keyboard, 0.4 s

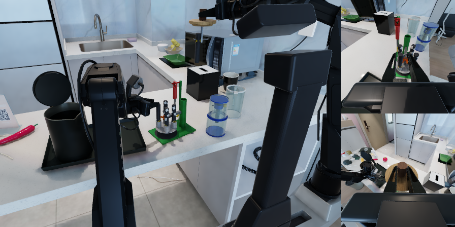R 106 69 776, -81 19 56, 57 0 82, 22. L -62 376 754, 71 21 68, 69 0 -72, 29. Camera 533, 0 49 87, 100 0 0

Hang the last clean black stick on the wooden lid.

R> x22 L> d9 f6 w9
